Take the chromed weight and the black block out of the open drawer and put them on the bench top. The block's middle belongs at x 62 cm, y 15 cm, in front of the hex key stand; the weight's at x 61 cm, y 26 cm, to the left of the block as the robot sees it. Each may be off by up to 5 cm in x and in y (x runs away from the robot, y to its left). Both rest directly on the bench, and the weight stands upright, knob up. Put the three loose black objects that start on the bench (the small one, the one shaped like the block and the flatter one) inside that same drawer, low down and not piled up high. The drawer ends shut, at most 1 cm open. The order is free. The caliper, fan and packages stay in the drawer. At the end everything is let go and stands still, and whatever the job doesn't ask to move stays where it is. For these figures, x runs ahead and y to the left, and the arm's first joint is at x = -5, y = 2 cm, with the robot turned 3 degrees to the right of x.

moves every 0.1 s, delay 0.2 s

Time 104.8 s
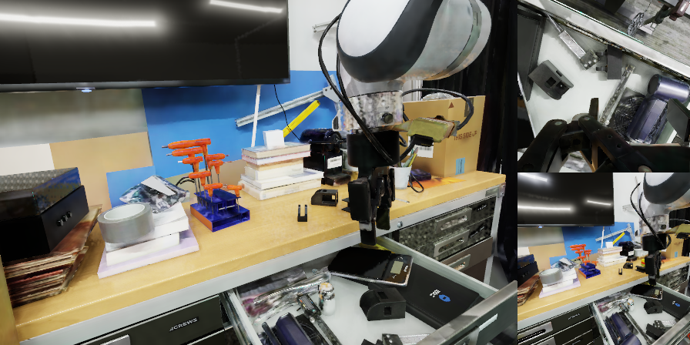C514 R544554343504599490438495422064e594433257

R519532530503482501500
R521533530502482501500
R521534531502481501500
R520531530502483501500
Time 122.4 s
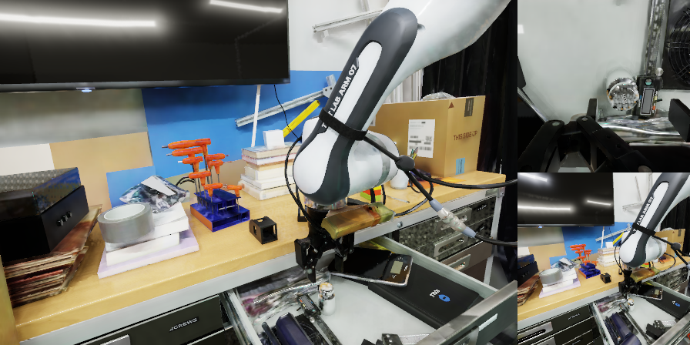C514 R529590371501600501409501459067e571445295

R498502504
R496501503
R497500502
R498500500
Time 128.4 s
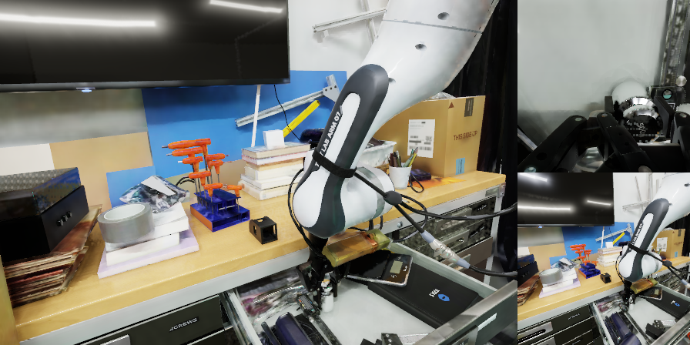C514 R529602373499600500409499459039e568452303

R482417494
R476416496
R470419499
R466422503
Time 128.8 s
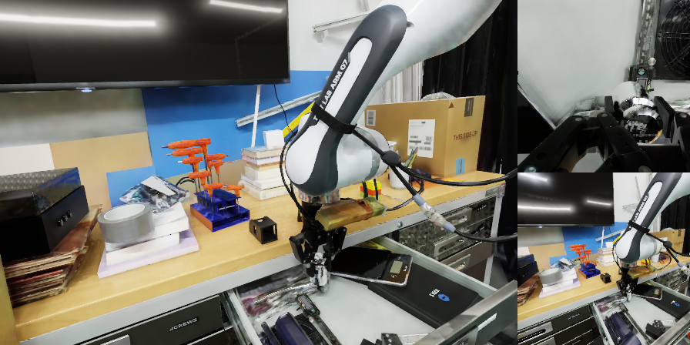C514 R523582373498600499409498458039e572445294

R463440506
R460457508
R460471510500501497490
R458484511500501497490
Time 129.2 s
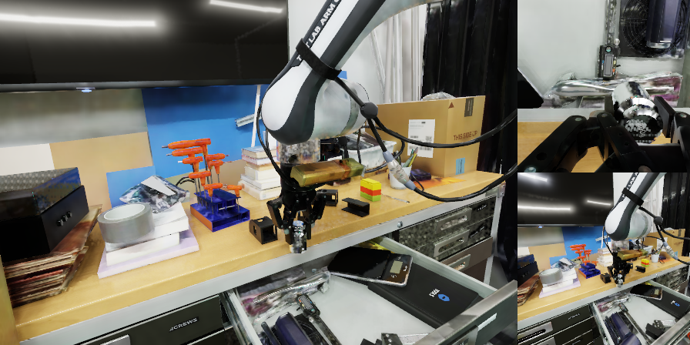C514 R511564373497600500409497458039e573442289

R456493515500501496490
R454498517501502496490
R467499516501502496490
R467499516501502496490
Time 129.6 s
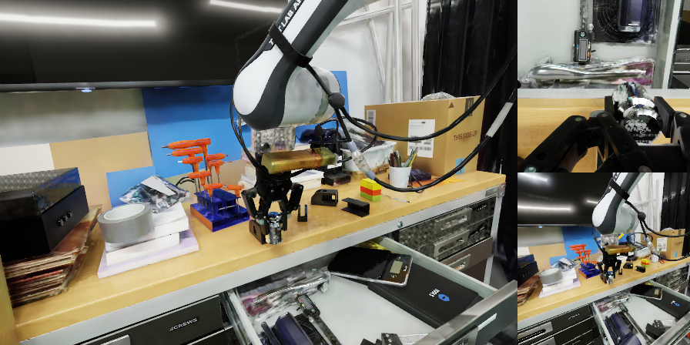C514 R498561374496600499410496457039e569444291

R465497517501502496490
R462495517501502496490
R468494515502501496490
R471494515502501496490
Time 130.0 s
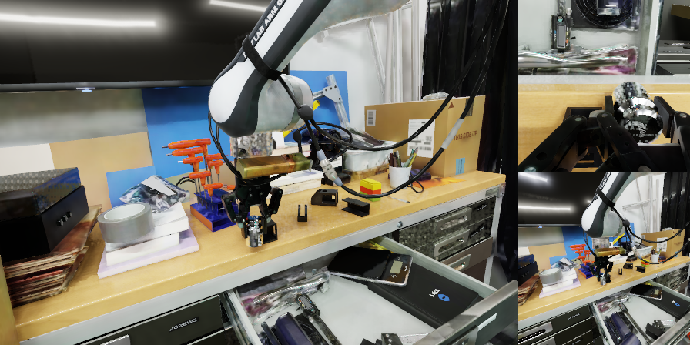C514 R487563377496600498409496458039e563449296

R476494514502502496490
R479493514502502496490
R482493513502502496490
R485492512502502495490
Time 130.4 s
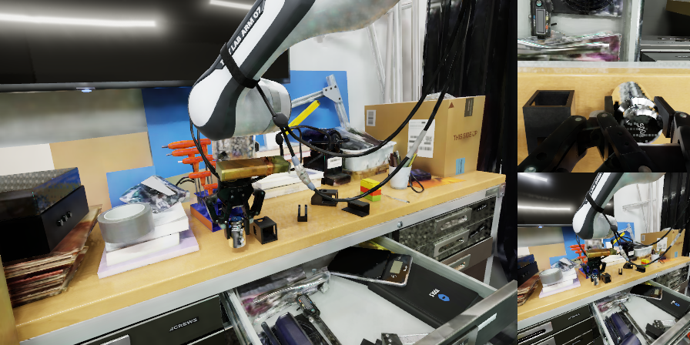C514 R478564379496600498410496458039e558454299

R488492510502502495490
R490492510502501496490
R490492509502501496490
R491492509502501496490
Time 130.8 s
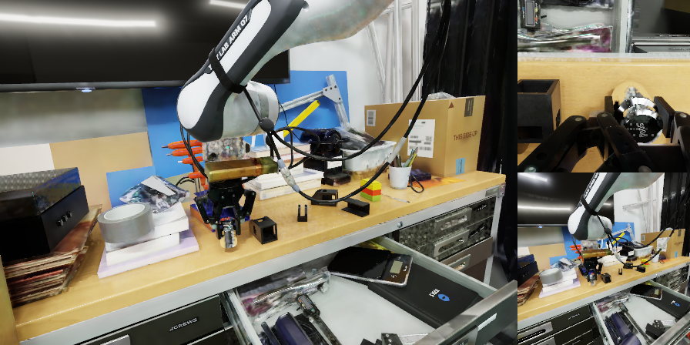C514 R474565380496600498409496458039e556456301

R492491509502502496490
R494491508502502496490
R497491508502502496490
R500490507502502496490
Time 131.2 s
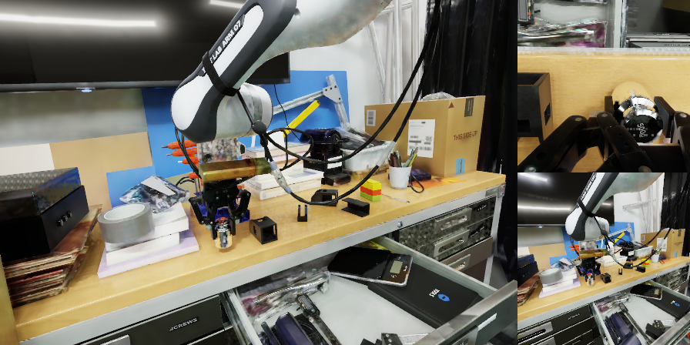C514 R472565380496600498410496458039e554458302

R501490506503502496490
R502490506503501496490
R502490506503501496490
R501491505502501497490
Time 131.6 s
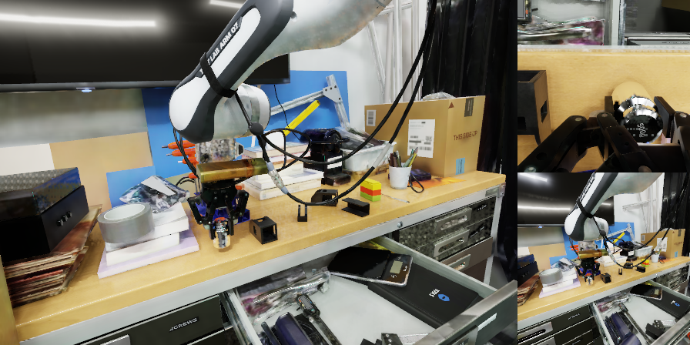C514 R471565381497600498409497458039e554459302

R501494503
R501497502
hold
R502501501
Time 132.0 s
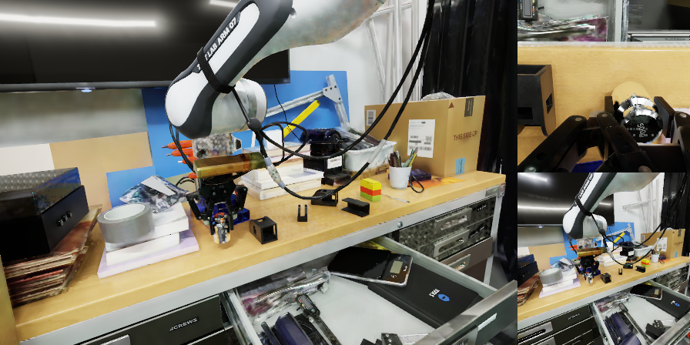C514 R471562382499600500409499459039e553459302

R501502501
hold
hold
hold
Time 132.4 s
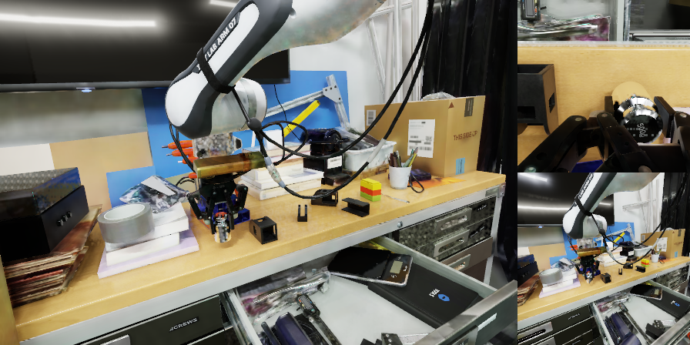C514 R472563382500600500409500459039e553459302

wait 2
R500502500
R500505500
R500510500
R500514500
R499515500
R498515501
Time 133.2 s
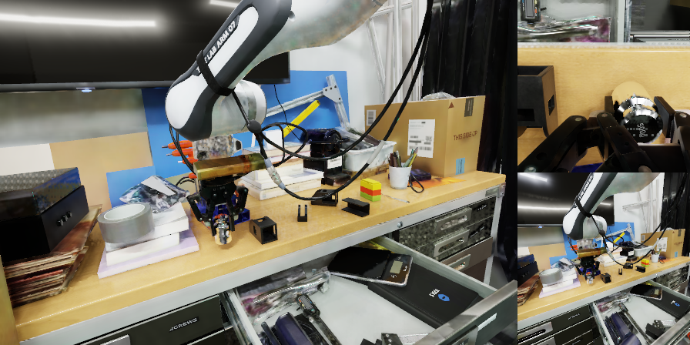C514 R472564382501600499409500459039e553460302

R498512501
R498509502
R499506501
R499504501
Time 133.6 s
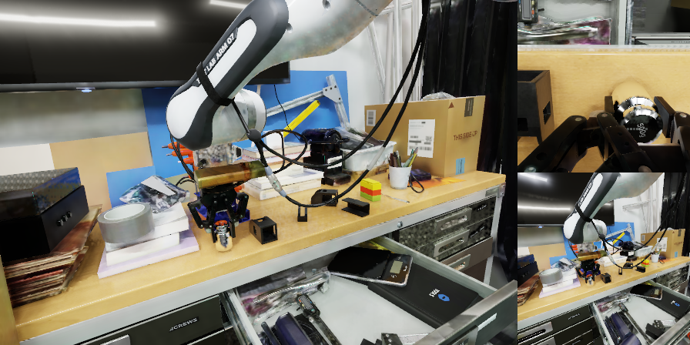C514 R472568382501600499409500459039e552461303

R499502501501500501517
R499502501501500501517
R499502501501500501517
R500503500501500501511
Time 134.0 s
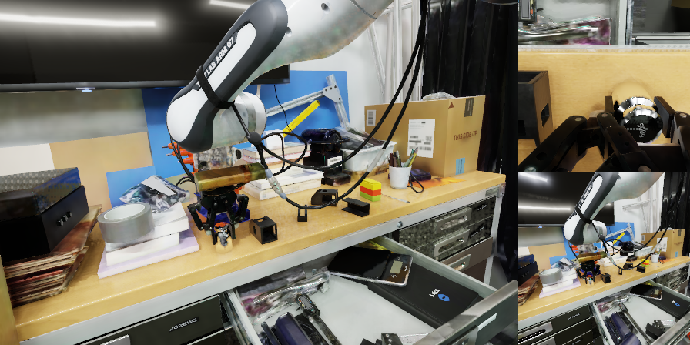C514 R471568382501600499409500459045e552461303

R502505499
R503506498
R503506497
R503505497
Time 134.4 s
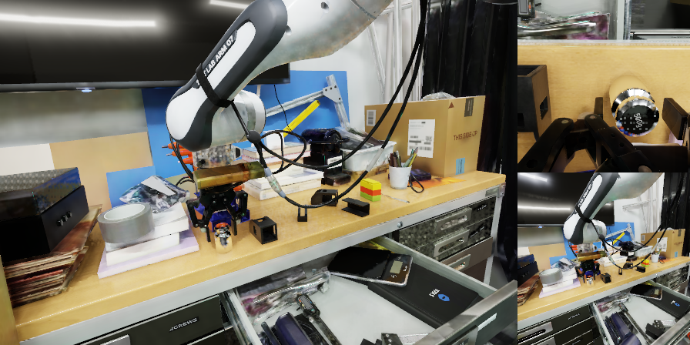C514 R471568383500600500409500459057e552461303

R502503498
hold
hold
R501498500
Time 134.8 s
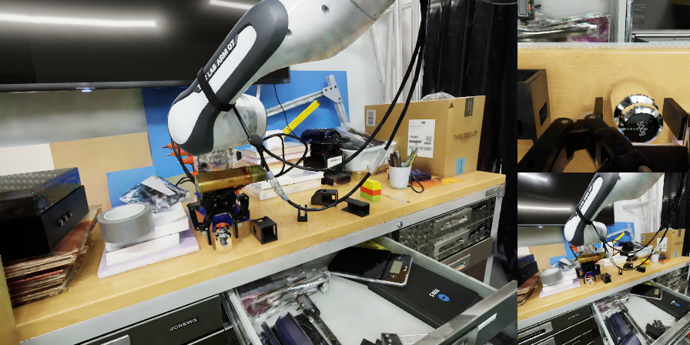C514 R471570382500600500409500459057e552461303

R501481500
R501463500
R508451504500502500500
R516444507499504499500
R527459514498508499500
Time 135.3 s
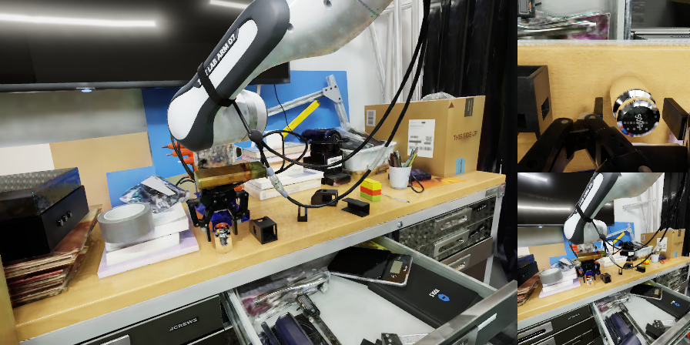C514 R471564383499600501409499459057e553459302

R535478519498512499500
R540494523497514500500
R532503516496511500500
R531505514496511500500
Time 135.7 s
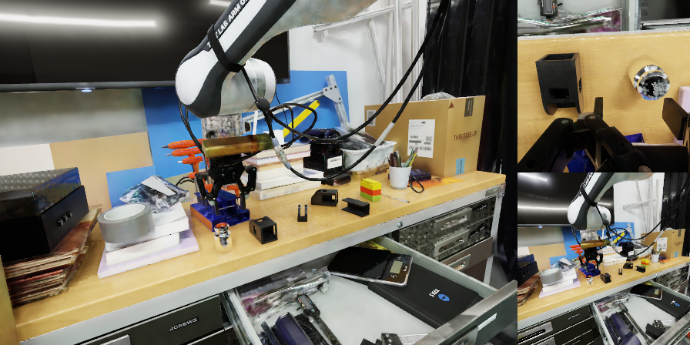C514 R480553389500600503406501467057e557455301

R530504514496512501500
R533503516497514502500
R526502512497511502500
R528502514497511502500
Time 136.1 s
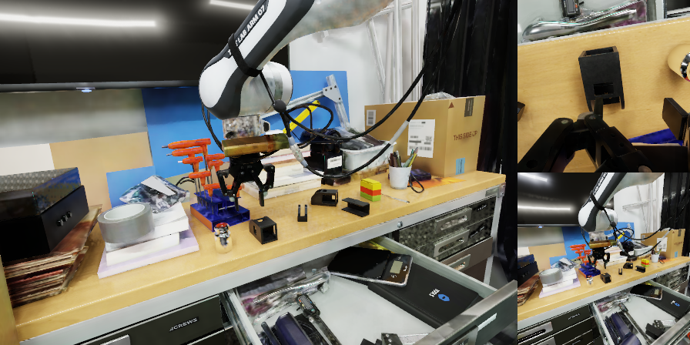C514 R491555396502600502403502478057e559455302

R529502515497512503500
R533502518498514503500
R525502514498511503500
R526502515498511503500
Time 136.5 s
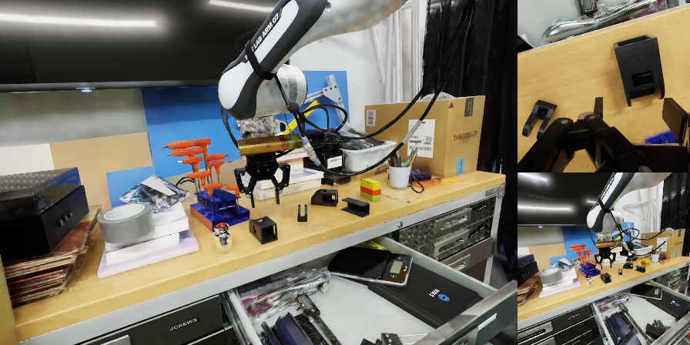C514 R501556402502600502401503488057e562455304

R527502516498512503500
R529503519498513503500
R524503516498511503500
R520504515498510503500
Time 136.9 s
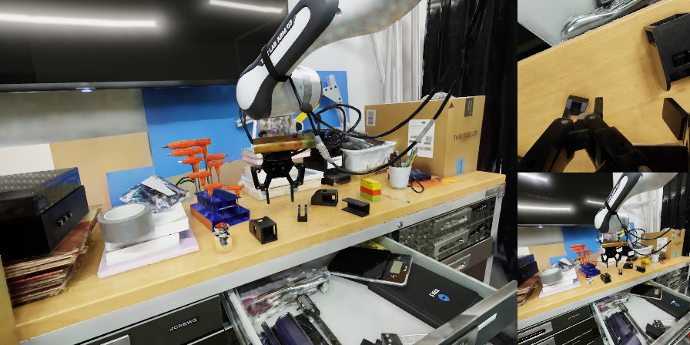C514 R511557408503600501400503499057e564455306

R515505513498509503500
R512505512498509503500
R510506512498508503500
R507506511499506503500
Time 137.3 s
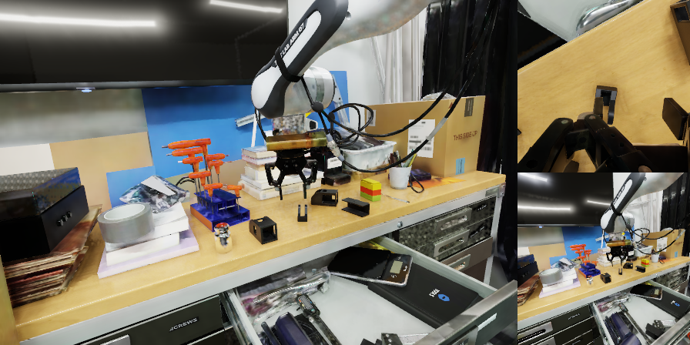C514 R519557412503600501400502508057e566455307

R505505510499505503500
R502505509499505503500
R502505509498505503500
R502505509498505503500
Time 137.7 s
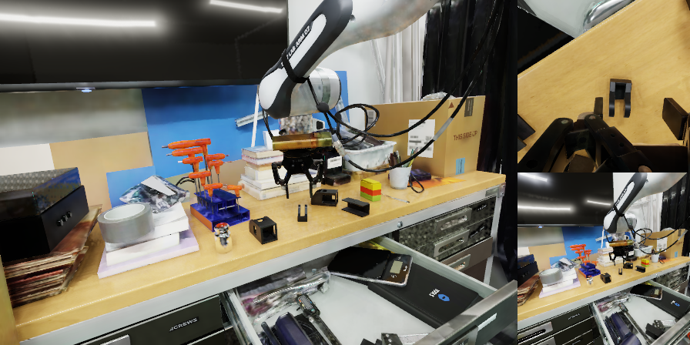C514 R523557414503600501401502512057e567455308

R502505510498504503500
R500505509498503503500
R497504508499503503500
R494504507499502503500
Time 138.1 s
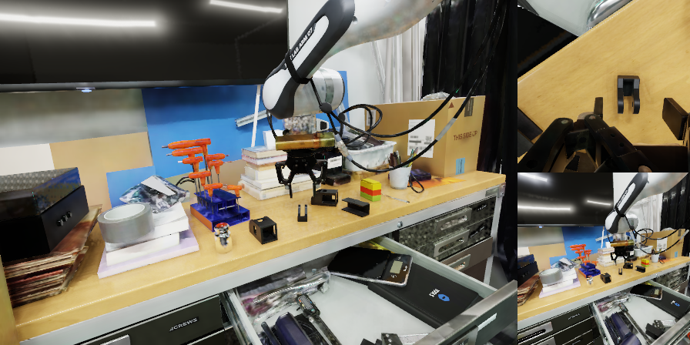C514 R525557415502600501401502515057e568456308

R493503506499502503500
R493503505498502503500
R493504505498502503500
R494503505
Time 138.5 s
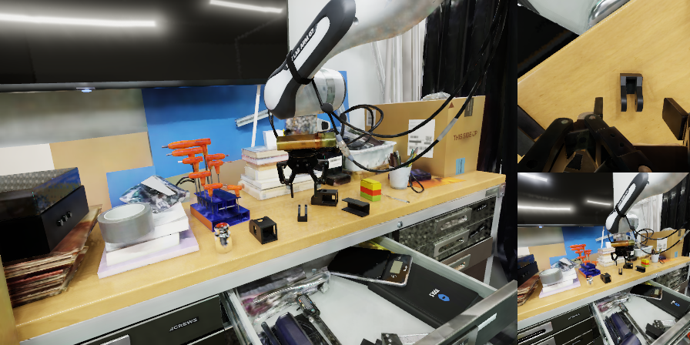C514 R525558415502600501401502516057e568456309

R496502504
R497501502
hold
R499499498
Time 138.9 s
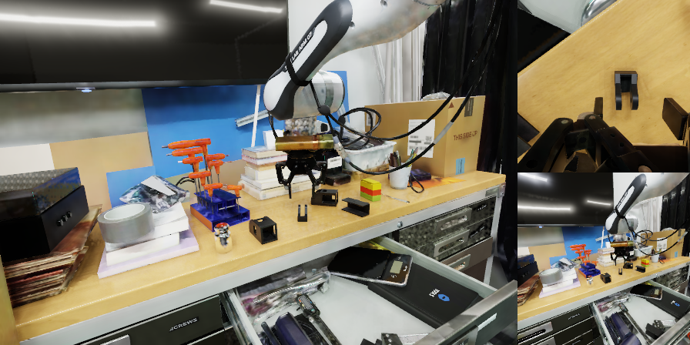C514 R524559417500600501402500518057e567457310

R500498497
R501498497
R501499498
R501499498
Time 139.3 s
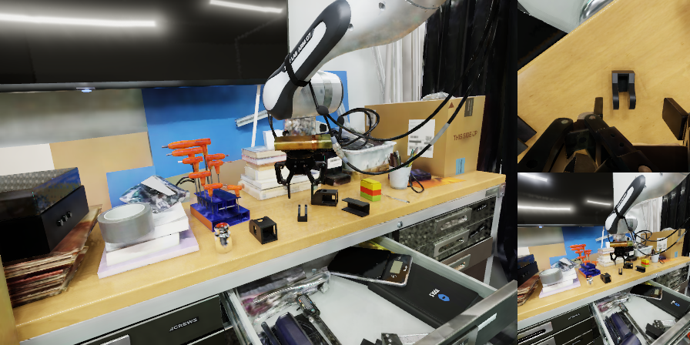C514 R523559417500600500402500518057e567458310

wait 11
R501505499
R502512500500501500500
R502518500
R502522502501503500500
R500524505501503500500
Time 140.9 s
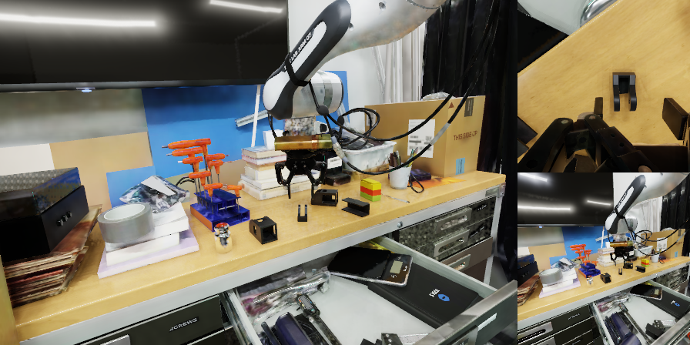C514 R524559416500600499402500518057e567458311

R499526507502504500500
R498521508502504501500
R497520508502503501500
R497518508502503501500
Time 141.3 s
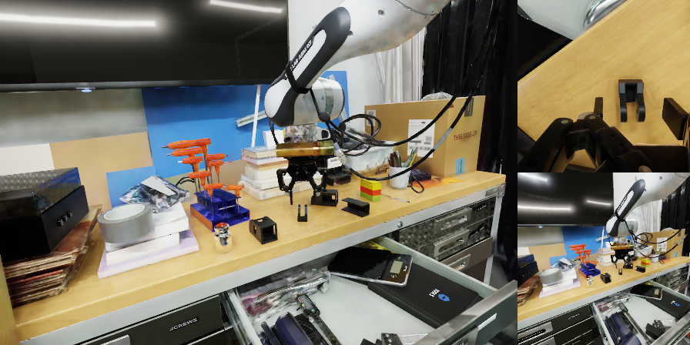C514 R525564416501600498402501519057e567459311

R497517507502502501500
R497518507502502501500
R497518507502502501500
R497516507503502501500
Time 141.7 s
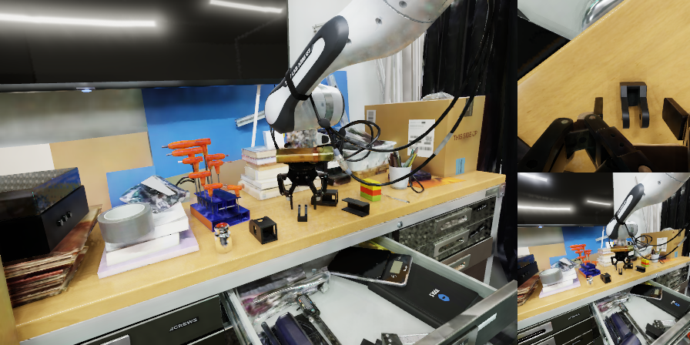C514 R525568416501600498402501520057e567460312

R497515507503502501500
R497513506502502501500
R497511506
R496510506
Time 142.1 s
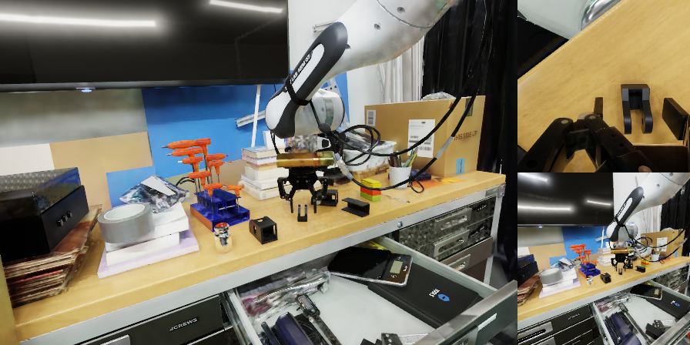C514 R525570416500600498402501520057e566461313

R496509507502502501460
R496508507502502501460
R496508507502502501460
R496508507502502501460
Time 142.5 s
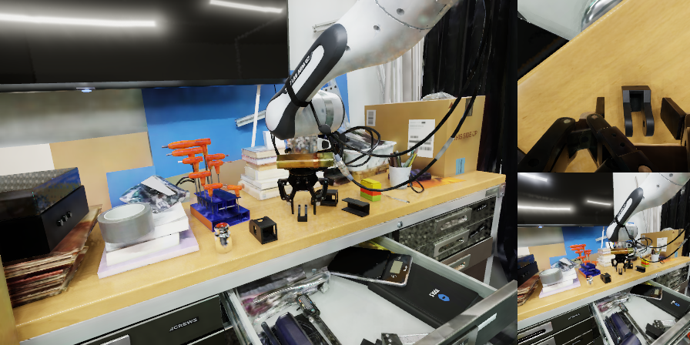C514 R525570416500600498402501520040e566461313

R497508506502501501465
R498506504501501500473
R498506503501501500474
R499506503501501500474
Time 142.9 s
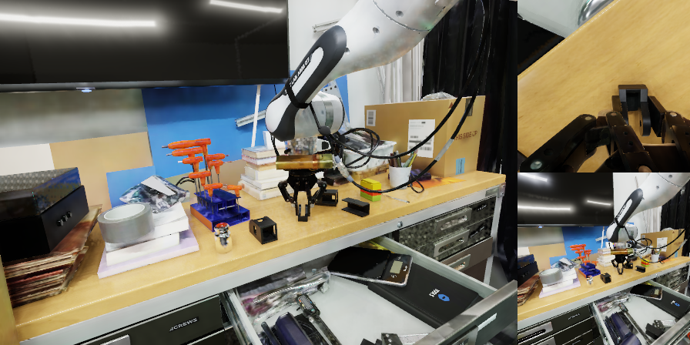C514 R524571417500600499402500521026e566461313

R499506503501500500474
R499506502
R499506502
R499506501
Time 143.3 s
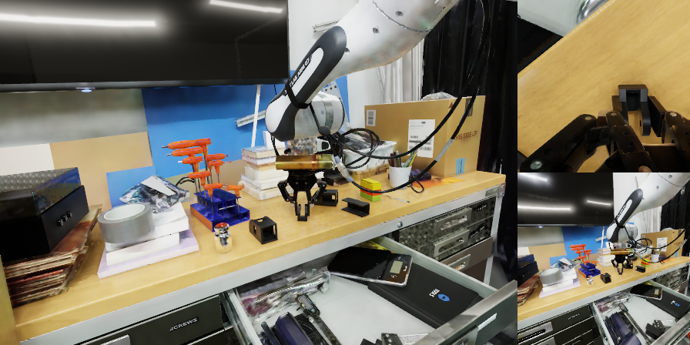C514 R524571417500600500402500521026e566461313

R499506501
R499505501
R499505501
R499505501
R499505501
R499505501
R499505501
R499505501
R499505501
R499491501
R499478501
R506467492
R512457482
R522461467499501499490
R530469455
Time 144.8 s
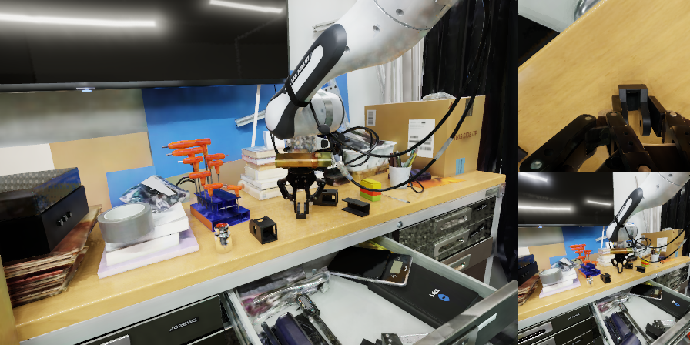C514 R524567418499600502402498521026e567459311

R537479446498501498490
R532486455
R532489456
R533490455
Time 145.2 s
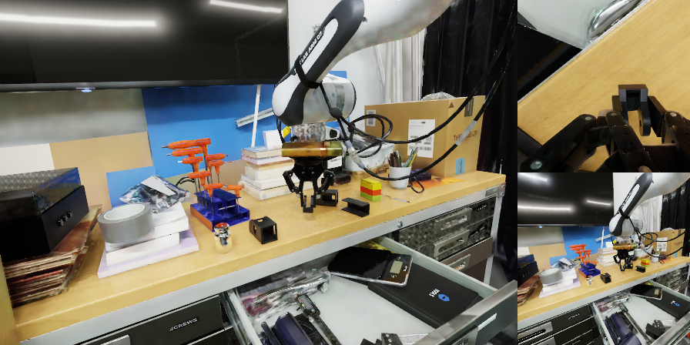C514 R530562409498600499403498523026e571452305

R536490452
R530489461
R531490459501499498490
R533492457
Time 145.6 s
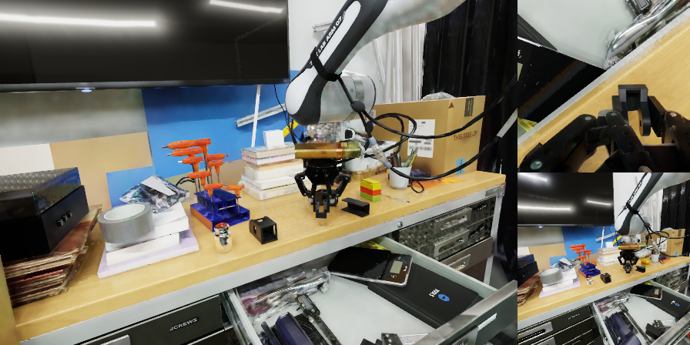C514 R536562399498600499403499524026e575446298

R536494453501500498490
R530494461
R529500462
R529507462
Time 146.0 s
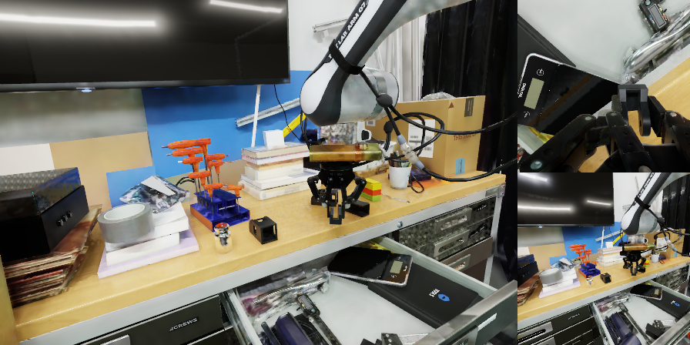C514 R543563388499600499403499525026e580441291

R531515460
R526510468
R524514469501499499490
R523518471
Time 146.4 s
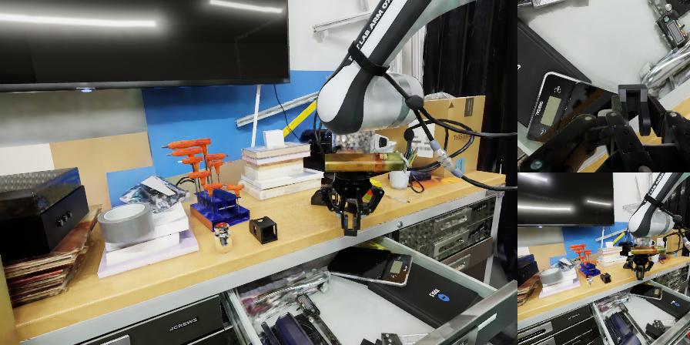C514 R549569380499600499403499526026e582439287

R525524469502499499490
R521517475
R521519474
R521521474501499499490
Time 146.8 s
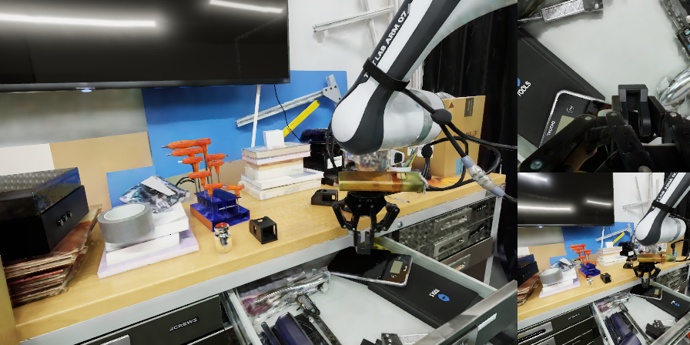C514 R553576374499600499404499527026e583438286

R522523473
R520519477
R517519482
R513518487
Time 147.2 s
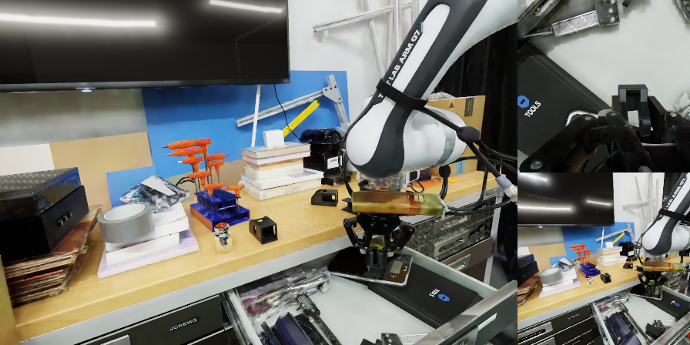C514 R557583367499600500404499529026e583439286

R511518490
R510517492
R509515493
R507512494
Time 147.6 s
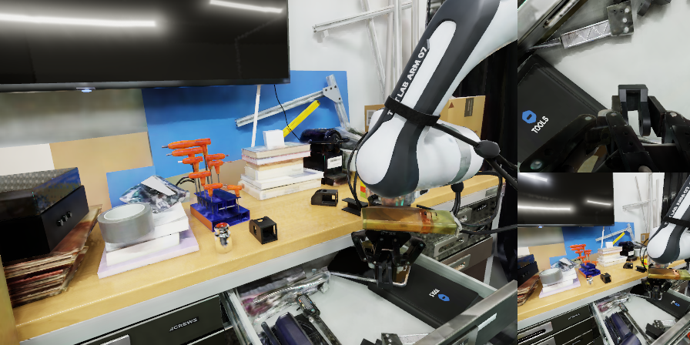C514 R559589364500600500404500528026e582439288

R506510494
R506508495
R506508495
R506507495
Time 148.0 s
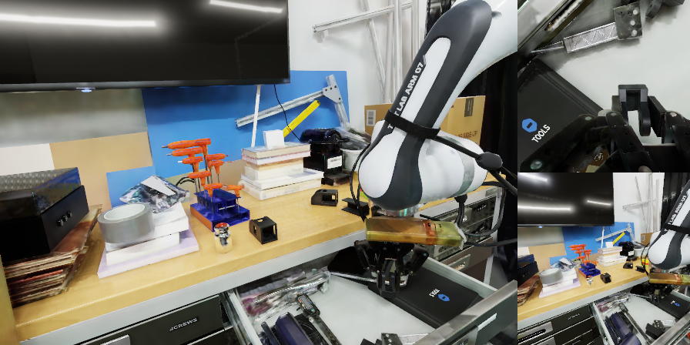C514 R560593363500600500404500528026e581441290

R505505495
R504502496
R503500496
R502499497
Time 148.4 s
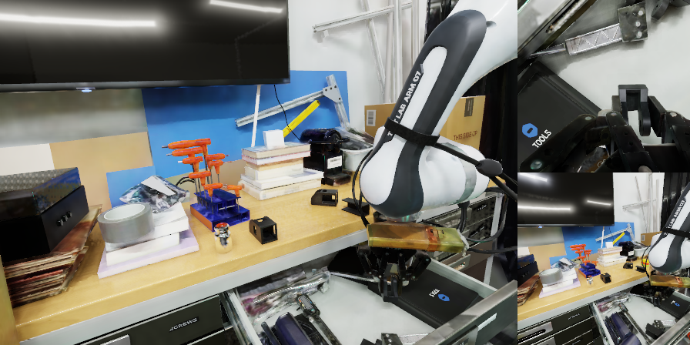C514 R561595363500600500404500528026e581441292

R502498497
R502498497
R502498497
R502498497
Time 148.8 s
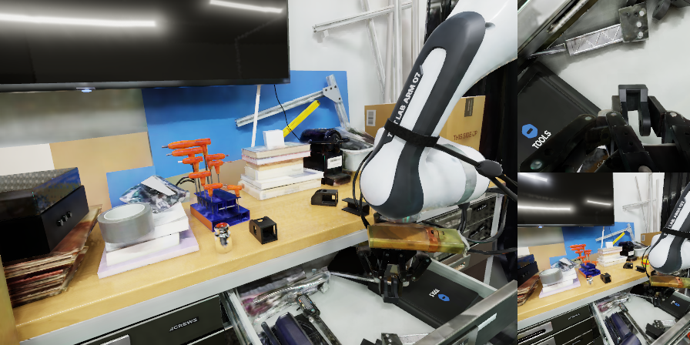C514 R561595363500600500404500527026e581441292

R501498498
R500497498
R500497499
R499497499
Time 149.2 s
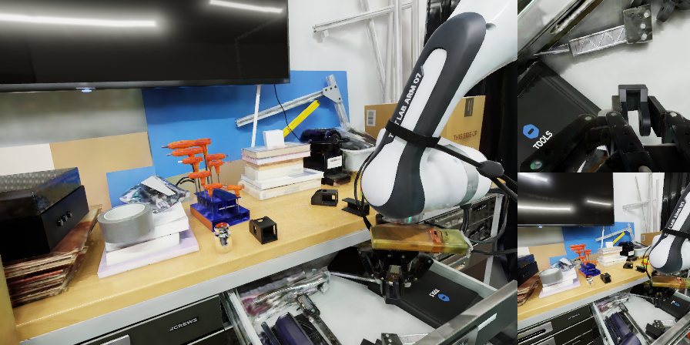C514 R562595362500600500404500526026e581441292

R499497499
R500498499
hold
hold
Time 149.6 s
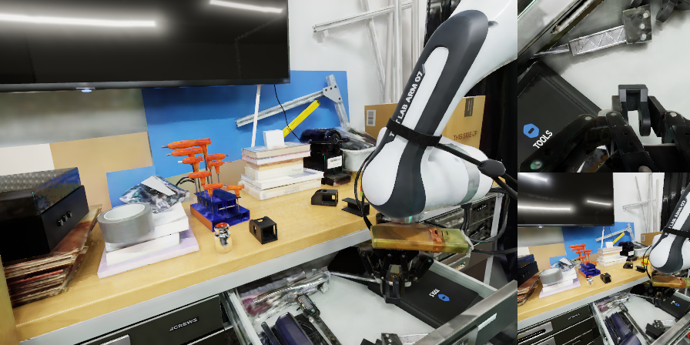C514 R562595362500600500403500526026e581441291

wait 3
R499509502
R498517504
R498526505
R498533506
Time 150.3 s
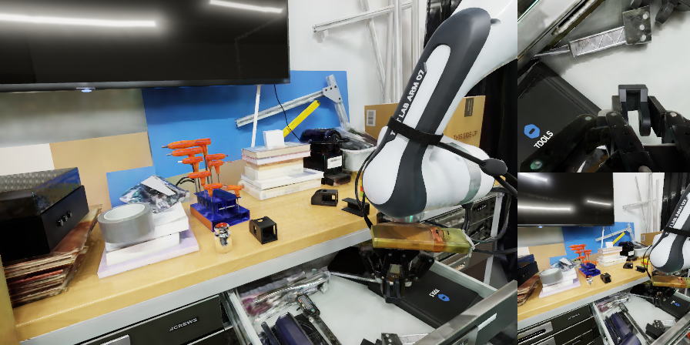C514 R561595362499600500404499527026e580442292

R499534506
R499532507
R499527508
R499523509
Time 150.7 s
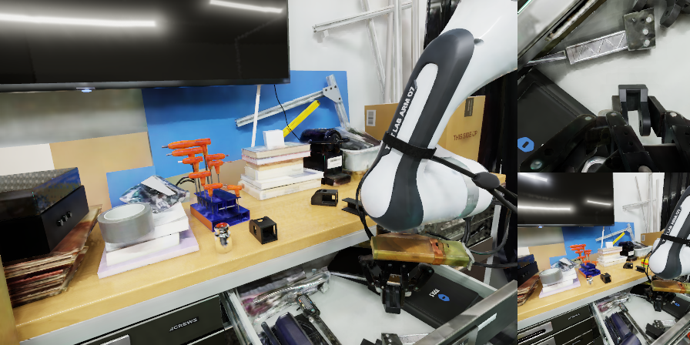C514 R561601361499600500404499527026e579444296

R499519509
R499516509
R499513509
R498510508
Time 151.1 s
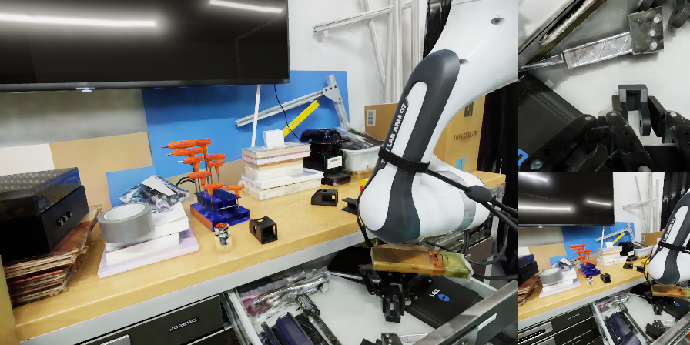C514 R562605361500600500404500527026e577446300

R498509508500500500515
R498508508500500500515
R499508507500500500515
R500506505500500500508
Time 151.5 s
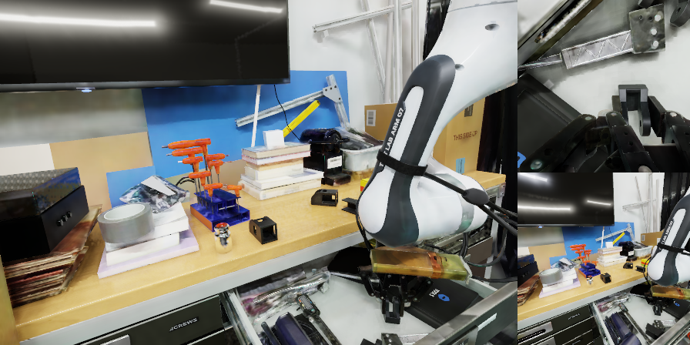C514 R561606362499600500404499527033e577447301

R500504503
hold
hold
R499498499
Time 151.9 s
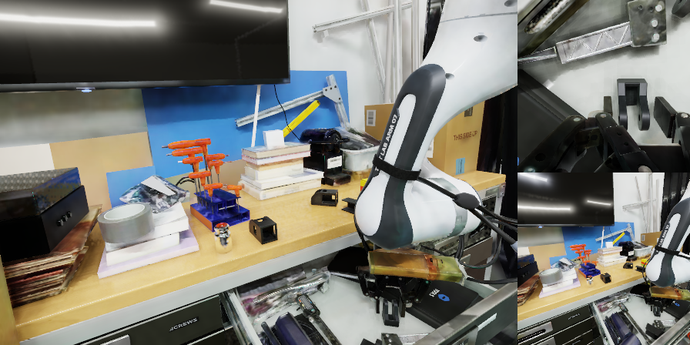C514 R561609363500600500404500527041e577448303

R500498499
R500498498
R500498499
R501480497
R502463495
R502447499500497500500
R502436500499493499500
R500434509499485499500
